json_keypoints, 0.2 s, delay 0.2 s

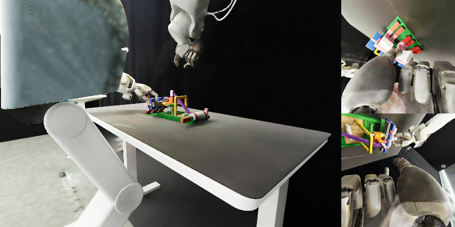R 425 -88 260, 8 73 -68, -96 24 15, 28, tips -37 -77 202, -33 -110 201, -18 -75 101, 2 -78 93, 20 -85 82. L 451 180 64, 8 -65 -76, 99 13 -1, 13, tips -42 89 192, -42 110 193, -21 77 100, 0 79 94, 18 86 83. Camera -139 -683 200, 63 75 -19, 77 -64 0
{"right": {"points": [415.6, -176.0, 341.4, 448.0, -94.2, 256.4, 401.7, -82.7, 263.4], "thumb": [-37.0, -77.1, 201.8], "index": [-32.7, -109.7, 200.6], "middle": [-17.5, -75.4, 101.5], "ring": [2.2, -77.7, 93.3], "little": [20.0, -84.8, 81.7]}, "left": {"points": [441.9, 257.5, 154.7, 467.5, 182.0, 63.5, 434.9, 177.7, 63.9], "thumb": [-42.2, 88.9, 192.0], "index": [-42.4, 110.2, 193.1], "middle": [-20.6, 77.5, 100.0], "ring": [-0.4, 79.2, 93.9], "little": [17.9, 86.0, 82.7]}}

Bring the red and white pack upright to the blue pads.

{"right": {"points": [415.4, -176.0, 341.5, 448.8, -94.4, 256.3, 400.9, -82.4, 263.6], "thumb": [-36.7, -77.8, 201.6], "index": [-32.6, -109.5, 200.6], "ring": [2.3, -77.5, 93.5]}, "left": {"points": [443.3, 241.0, 154.8, 461.5, 163.8, 64.2, 441.7, 161.3, 64.5], "thumb": [-42.3, 88.8, 192.0], "index": [-42.4, 110.3, 193.1]}}
